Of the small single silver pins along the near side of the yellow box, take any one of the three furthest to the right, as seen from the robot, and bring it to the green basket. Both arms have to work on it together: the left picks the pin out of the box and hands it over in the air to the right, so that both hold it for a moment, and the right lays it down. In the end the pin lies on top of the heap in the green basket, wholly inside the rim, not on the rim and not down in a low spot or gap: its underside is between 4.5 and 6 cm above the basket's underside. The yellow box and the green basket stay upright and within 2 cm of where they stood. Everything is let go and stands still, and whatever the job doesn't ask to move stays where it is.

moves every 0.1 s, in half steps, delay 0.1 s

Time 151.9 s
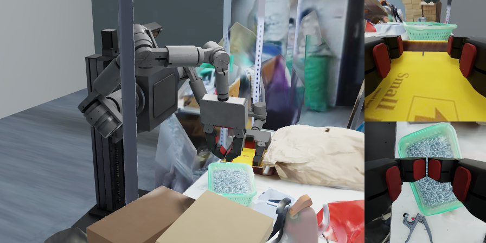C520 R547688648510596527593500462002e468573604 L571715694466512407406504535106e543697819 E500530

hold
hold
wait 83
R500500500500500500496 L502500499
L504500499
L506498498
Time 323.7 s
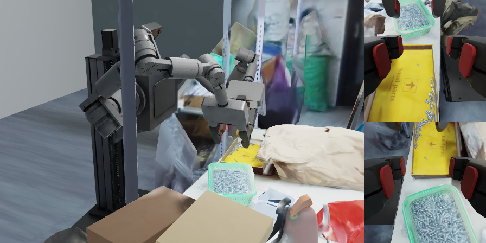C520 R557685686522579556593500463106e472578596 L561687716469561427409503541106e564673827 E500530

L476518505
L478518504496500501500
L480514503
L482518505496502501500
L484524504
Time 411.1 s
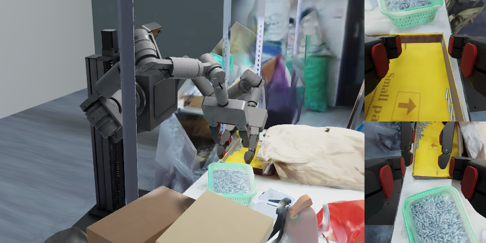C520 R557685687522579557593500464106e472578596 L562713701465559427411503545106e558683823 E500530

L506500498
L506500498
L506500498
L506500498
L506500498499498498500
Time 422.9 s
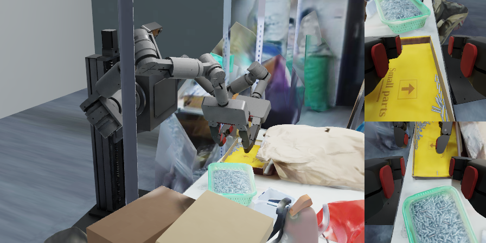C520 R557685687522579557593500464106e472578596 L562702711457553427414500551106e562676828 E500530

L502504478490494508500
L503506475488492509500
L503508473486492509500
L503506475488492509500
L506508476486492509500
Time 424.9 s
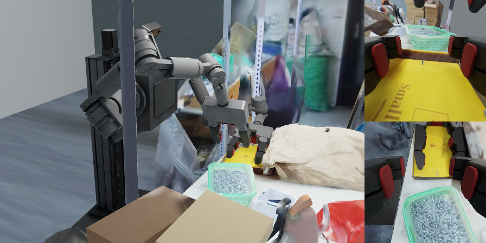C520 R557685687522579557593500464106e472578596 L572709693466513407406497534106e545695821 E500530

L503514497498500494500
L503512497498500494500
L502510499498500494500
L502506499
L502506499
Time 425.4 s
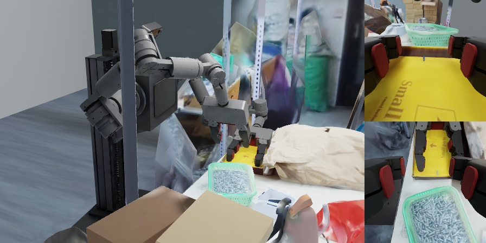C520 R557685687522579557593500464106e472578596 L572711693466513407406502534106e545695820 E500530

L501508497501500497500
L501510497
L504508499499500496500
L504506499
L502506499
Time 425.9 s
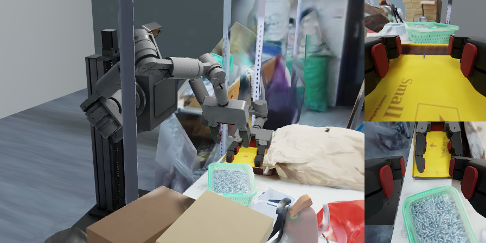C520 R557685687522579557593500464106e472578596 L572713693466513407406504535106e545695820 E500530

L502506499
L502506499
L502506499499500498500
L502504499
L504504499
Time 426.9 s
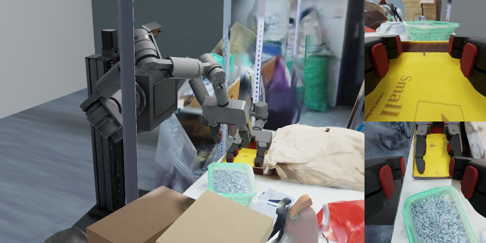C520 R557685687522579557593500464106e472578596 L571715692466513407406505535106e545695819 E500530

L502504499
hold
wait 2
L504502499
L503502497
L503502497
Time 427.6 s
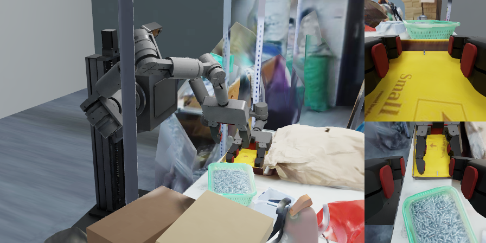C520 R557685687522579557593500464106e472578596 L572716692466513407406505535106e545695819 E500530

hold
hold
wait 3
L499504498499500498460
L499506496499500498460
L499506498500500500460
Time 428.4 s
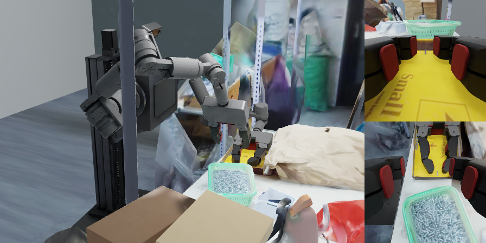C520 R557685687522579557593500464106e472578596 L572716691466513407406506534070e545695818 E500530

L500506500500500500460
L500506500
L500504500500500500493
L500502500500500500473
hold
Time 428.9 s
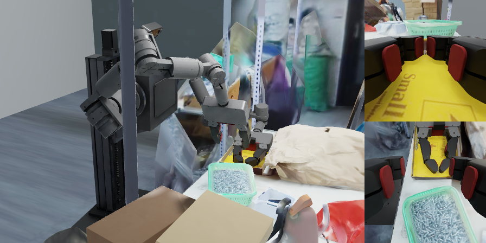C520 R557685687522579557593500464106e472578596 L572717691466512407406506535002e546695817 E500530

hold
L500502500502500499505
L500502500500500500505
hold
hold
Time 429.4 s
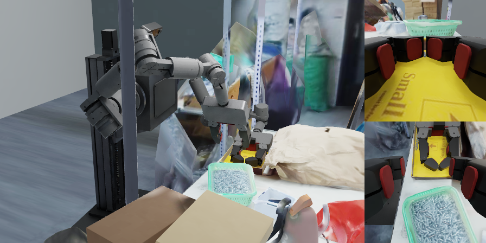C520 R557685687522579557593500464106e472578596 L572717691466512407406506535002e546695818 E500530

hold
hold
L500494500
L500488500
L499484503
L498482507
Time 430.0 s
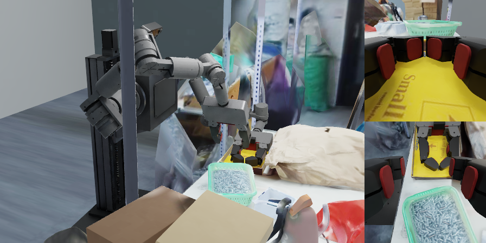C520 R557685687522579557593500464106e472578596 L572716691466513407406505535002e545695818 E500530

L496484512
L495488515
L497494508
hold
hold
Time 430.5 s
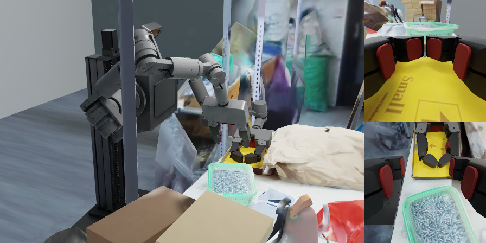C520 R557685687522579557593500464106e472578596 L571713693466513407406506535002e544695820 E500530

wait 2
L500502500
L499504498
L499504498
L501504497
L501504497
L499506498
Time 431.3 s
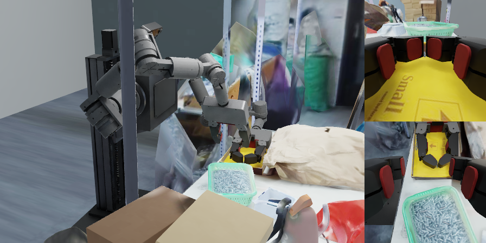C520 R557685687522579557593500464106e472578596 L571714693466513407406506535002e544696820 E500530

L500504500
L501504497
L501504497
L501506497
L499506498
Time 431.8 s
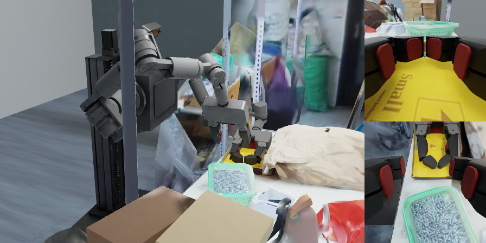C520 R557685687522579557593500464106e472578596 L571715693466513407406506535002e544696819 E500530

L499504496
L501504497
hold
hold
hold
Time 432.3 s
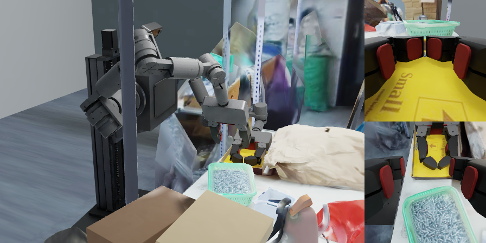C520 R557685687522579557593500464106e472578596 L571716692466513407406506535002e544696819 E500530

hold
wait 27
L500500500500500500505
L500498500500500500505
hold
hold
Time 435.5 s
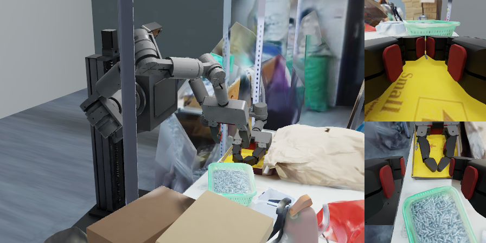C520 R557685687522579557593500464106e472578596 L571716692466513407406505534002e544696819 E500530

hold
hold
hold
hold
hold
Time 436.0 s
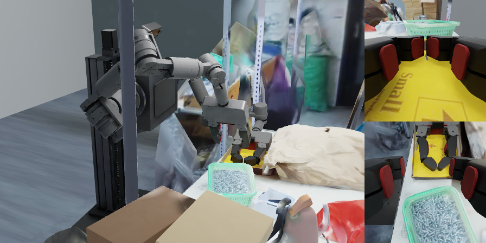C520 R557685687522579557593500464106e472578596 L571716692466513407406505535003e544696819 E500530

hold
hold
hold
hold
hold
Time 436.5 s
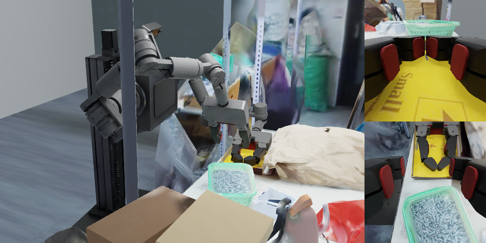C520 R557685687522579557593500464106e472578596 L571716692466513407406505535003e544696819 E500530

hold
hold
hold
hold
hold
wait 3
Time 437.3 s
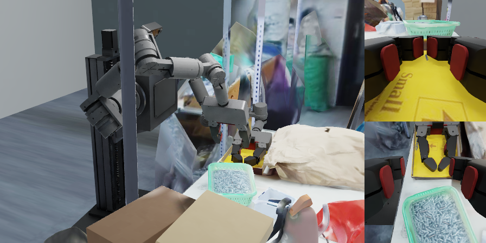C520 R557685687522579557593500464106e472578596 L571716692466513407406505535003e544696819 E500530

hold
hold
hold
hold
hold
hold
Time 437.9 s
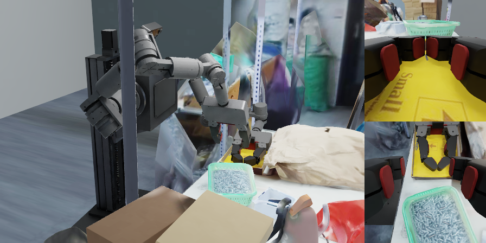C520 R557685687522579557593500464106e472578596 L571716692466513407406505535003e544696819 E500530

hold
hold
hold
hold
hold
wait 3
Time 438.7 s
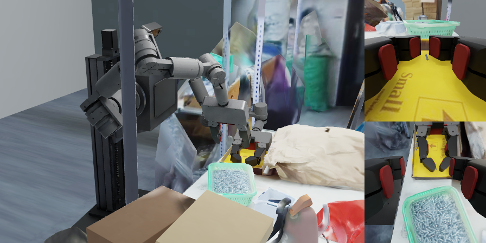C520 R557685687522579557593500464106e472578596 L571716692466513407406505535003e544696819 E500530

hold
hold
hold
hold
hold
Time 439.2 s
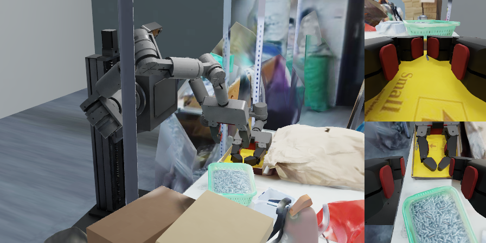C520 R557685687522579557593500464106e472578596 L571716692466513407406505534003e544696819 E500530

hold
hold
hold
hold
hold
hold
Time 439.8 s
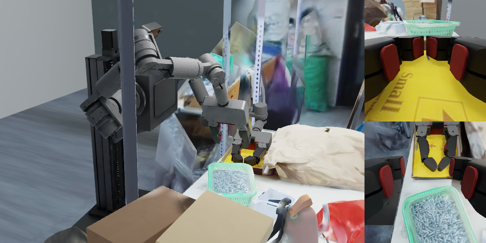C520 R557685687522579557593500464106e472578596 L571716692466513407406505534003e544696819 E500530

hold
hold
hold
hold
hold
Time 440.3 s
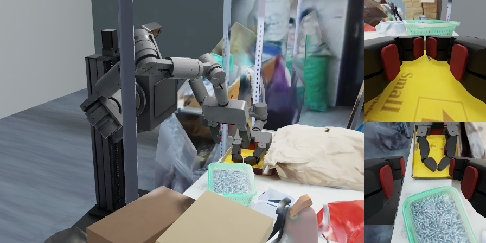C520 R557685687522579557593500464106e472578596 L571716692466513407406505535002e544696819 E500530

hold
hold
hold
hold
hold
hold
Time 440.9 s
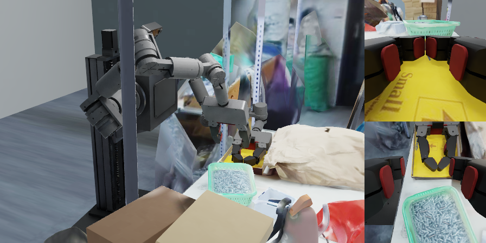C520 R557685687522579557593500464106e472578596 L571716692466513407406505534004e544696819 E500530

hold
hold
hold
L500498500502500499540
L501496502500500500540
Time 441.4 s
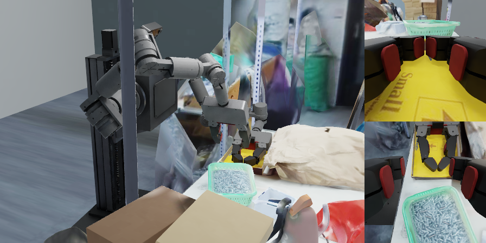C520 R557685687522579557593500464106e472578596 L571716692466513407406505535034e544696819 E500530

L501496508500500500540
L502498512502500499540
L502500512502500499540
L504500511500500500524
L504500509500500500508
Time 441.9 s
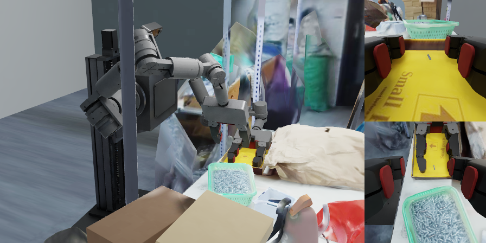C520 R557685687522579557593500464106e472578596 L571715694466514407406505535106e545695820 E500530

L502500510
L502498510
L503500507
L502500506
L502500506
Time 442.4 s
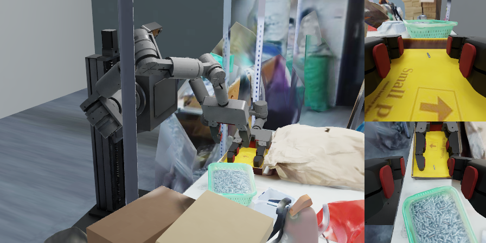C520 R557685687522579557593500464106e472578596 L572716696466514407406506535106e545695821 E500530

L502500506
L502500506
L502500506
L501500504
L501500504
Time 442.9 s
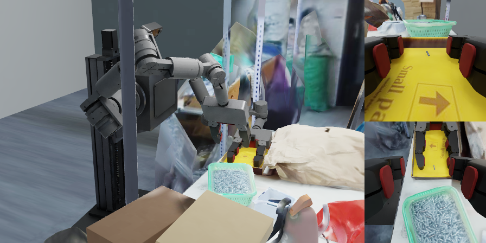C520 R557685687522579557593500464106e472578596 L572716697466514407406506535106e545695822 E500530

L500500506
L502500506
L501500504
hold
L499500498
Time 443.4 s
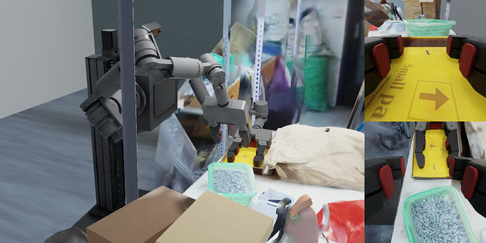C520 R557685687522579557593500464106e472578596 L573716698466514407406506535106e545694822 E500530

L499502496
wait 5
L499500503500502500500
L500498504
L500498504
L498500505500502500500
L498500505
L498498505500502500500
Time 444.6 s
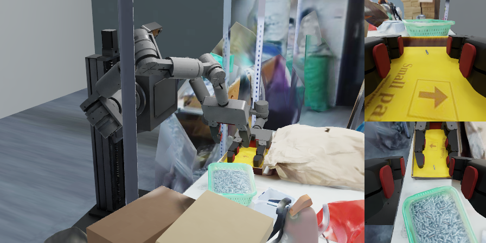C520 R557685687522579557593500464106e472578596 L572716699465514407407505536106e546694822 E500530

L500498504
L500500506500502500500
L500500504
L496500501
L496502501
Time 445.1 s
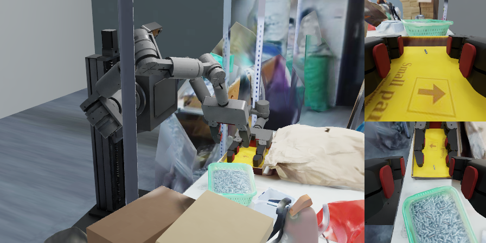C520 R557685687522579557593500464106e472578596 L572716700464514408407505537106e547693822 E500530

L497502499
hold
L497502497
L497502497
hold
hold
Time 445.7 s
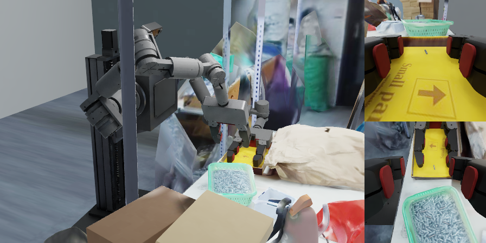C520 R557685687522579557593500464106e472578596 L572716700464514408407506537106e547693822 E500530

hold
hold
L500502500
L500504500
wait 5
L500504500500500500460
L500506500500500500460
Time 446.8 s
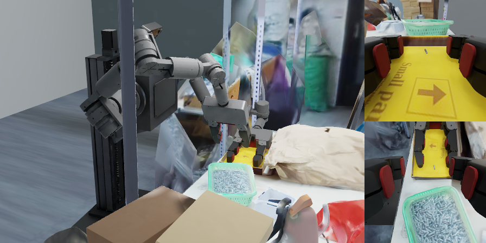C520 R557685687522579557593500464106e472578596 L572716700464514408407506537042e547693822 E500530

L500504500500502500460
L500504500500502500460
L502504499
L500502500502500499494
L500502500502500499476
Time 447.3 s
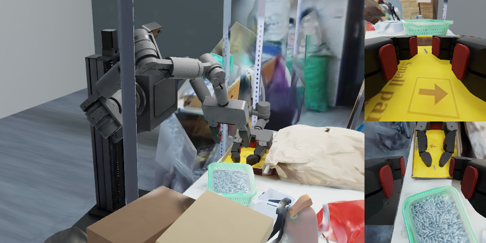C520 R557685687522579557593500464106e472578596 L572717699463514408408505538004e548693821 E500530

hold
hold
L500500500500500500505
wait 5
L501492502
L501484504
L503486507500500500540
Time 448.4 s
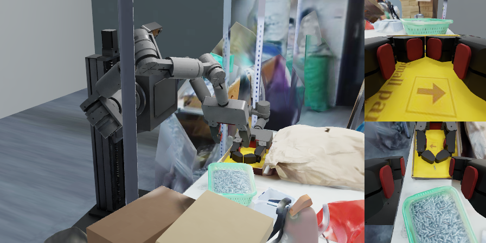C520 R557685687522579557593500464106e472578596 L572717700463514408408505538002e548693822 E500530

L504490511498500501540
L501494504498500501540
L499496496500500500540
L499498496500500500540
L499500496500500500524
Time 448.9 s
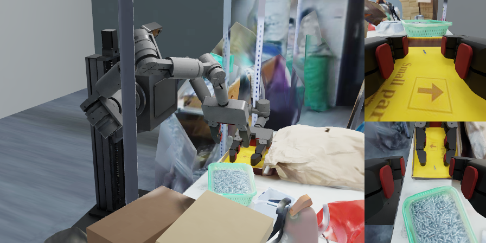C520 R557685687522579557593500464106e472578596 L572715701463514408408505538098e548692822 E500530

L499502496500500500509
L499502496
L499500496
L498500494
L498502494
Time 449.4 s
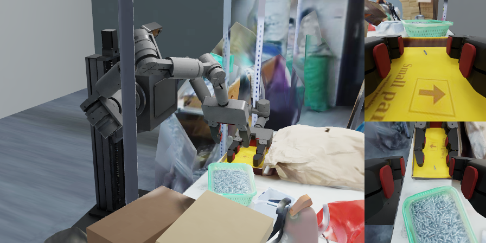C520 R557685687522579557593500464106e472578596 L572715700464514408407506538106e548692822 E500530

hold
L499500498
L497502497
L497502497
L499502496
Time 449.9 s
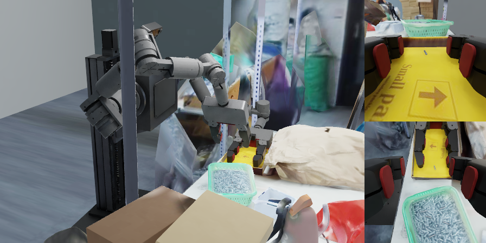C520 R557685687522579557593500464106e472578596 L572716699463514408408506538106e548693821 E500530

L499502496
hold
hold
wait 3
L499504498
L499506496
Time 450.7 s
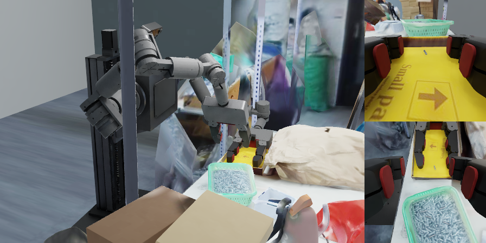C520 R557685687522579557593500464106e472578596 L572716698463514408408506538106e547693821 E500530

L499506498500500500492
L500506500500500500492
L500504500500500500493
L500504500500500500486
L500500500500500500514
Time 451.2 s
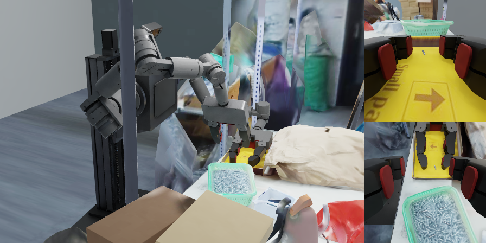C520 R557685687522579557593500464106e472578596 L571716698463513408408505538086e547693821 E500530

L500500500
L500502500500500500506
hold
hold
L500502500500500500505
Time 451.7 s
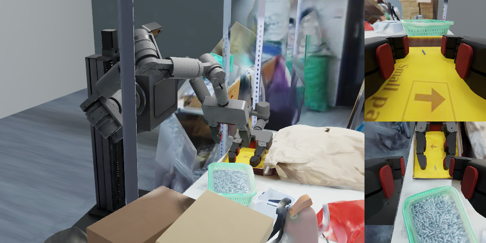C520 R557685687522579557593500464106e472578596 L571716697463513408408505538084e547693820 E500530

hold
L500500500500500500509
hold
L500500500500500500506
hold
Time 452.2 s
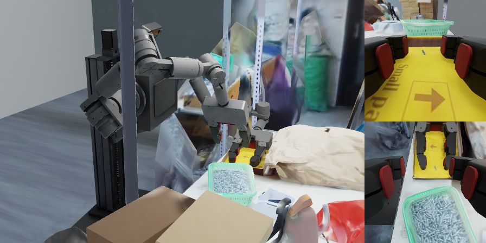C520 R557685687522579557593500464106e472578596 L571716697463513408408505538082e547693820 E500530

hold
hold
hold
hold
hold
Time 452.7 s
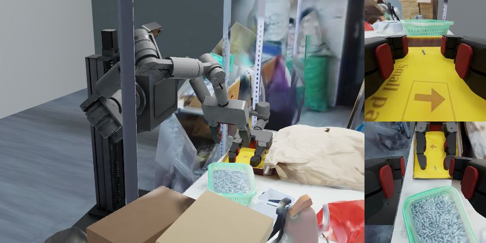C520 R557685687522579557593500464106e472578596 L571716697463513408408505538080e547693820 E500530

hold
hold
hold
L500500500500500500505
hold
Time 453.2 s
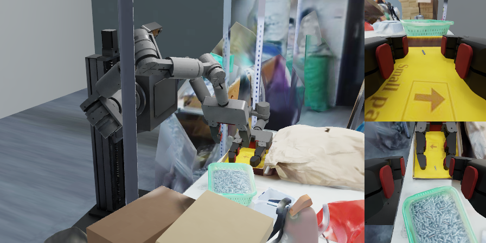C520 R557685687522579557593500464106e472578596 L571716697463513408408505538079e547693820 E500530

hold
hold
hold
hold
hold
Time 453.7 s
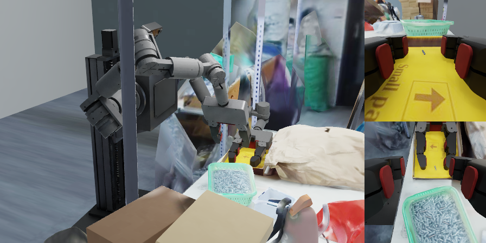C520 R557685687522579557593500464106e472578596 L571716697463513408408505538080e547693820 E500530

hold
hold
hold
L500500500500500500505
hold
